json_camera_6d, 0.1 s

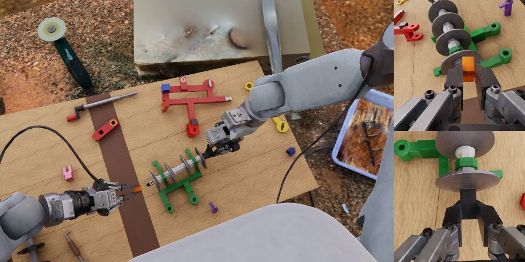R 35 67 1073, -47 50 73, -46 -84 28, 17. L -159 156 978, 75 -10 65, 18 98 -6, 13. Camera 1213, 0 -32 -95
{"right": {"position": [0.035, 0.067, 1.073], "rotation": [-0.752, 0.206, -0.626, -0.463, -0.841, 0.279], "gripper": 0.017}, "left": {"position": [-0.159, 0.156, 0.978], "rotation": [0.635, -0.161, -0.756, 0.181, 0.982, -0.057], "gripper": 0.013}}

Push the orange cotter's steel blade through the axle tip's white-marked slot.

{"right": {"position": [0.035, 0.067, 1.073], "rotation": [-0.752, 0.206, -0.626, -0.462, -0.842, 0.279], "gripper": 0.000}, "left": {"position": [-0.150, 0.146, 0.989], "rotation": [0.531, -0.375, -0.759, 0.361, 0.911, -0.198], "gripper": 0.000}}
